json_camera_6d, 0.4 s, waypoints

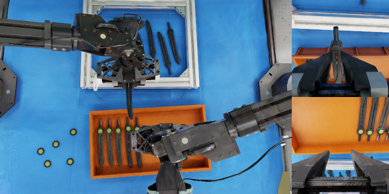R 38 98 651, -5 8 100, -100 3 -5, 38. L -47 -35 703, -4 34 94, 100 -6 7, 12. Camera 787, 4 -19 -98
{"right": {"position": [0.038, 0.098, 0.651], "rotation": [0.037, 0.996, -0.075, -0.998, 0.034, -0.049], "gripper": 0.038}, "left": {"position": [-0.047, -0.035, 0.703], "rotation": [-0.079, -0.939, 0.334, 0.996, -0.060, 0.068], "gripper": 0.012}}

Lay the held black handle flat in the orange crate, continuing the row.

{"right": {"position": [-0.004, 0.085, 0.652], "rotation": [0.053, 0.995, -0.079, -0.998, 0.050, -0.045], "gripper": 0.038}, "left": {"position": [-0.024, 0.014, 0.690], "rotation": [-0.091, -0.938, 0.333, 0.995, -0.076, 0.058], "gripper": 0.000}}
